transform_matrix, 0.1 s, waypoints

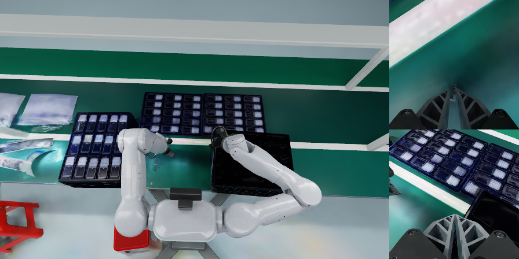R 418 -135 279, 53 29 -80, 48 -88 0, 0. L 425 151 13, 17 -11 -98, -54 -84 0, 8. Camera -80 -26 1338, 46 1 -89, 3 -100 1
right matrix: 0.700 0.481 0.528 0.418 0.385 -0.877 0.287 -0.135 0.601 0.002 -0.799 0.279; gripper: 0.000
left matrix: 0.824 -0.541 0.171 0.425 -0.530 -0.841 -0.108 0.151 0.202 -0.002 -0.979 0.013; gripper: 0.008

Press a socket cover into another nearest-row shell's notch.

right matrix: 0.701 0.481 0.527 0.419 0.382 -0.876 0.293 -0.135 0.603 -0.005 -0.798 0.279
left matrix: 0.829 -0.532 0.174 0.425 -0.521 -0.847 -0.107 0.149 0.205 -0.002 -0.979 0.012; gripper: 0.005
